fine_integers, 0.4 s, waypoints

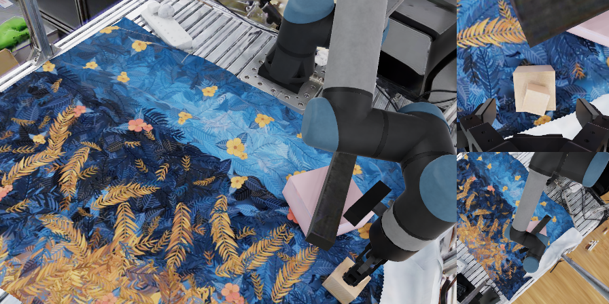R 515 377 119, 0 0 -100, -95 30 0, 85. Camera 913 215 776, -57 -22 -79, -51 85 13
51535,37663,11878,18560,-25339,57,8469

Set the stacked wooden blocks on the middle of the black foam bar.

51750,38035,4332,19096,-24912,-94,8460
